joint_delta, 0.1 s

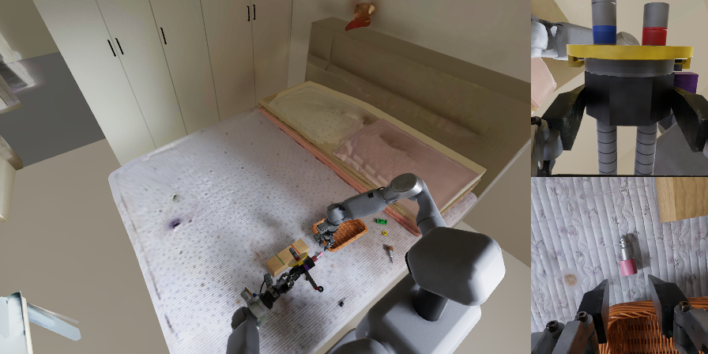R joints 35 56 -108 83 52 -26 -34, 490 -194 102, 0 9 -100, 100 -6 0, 36. L joints -19 -24 92 -95 -121 6 82, 359 121 463, 2 -92 39, -53 32 79, 64. Camera 41 520 1495, 56 -40 -73, -58 -81 0

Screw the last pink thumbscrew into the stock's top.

R488517492486491497507501 L500500500500500500500480
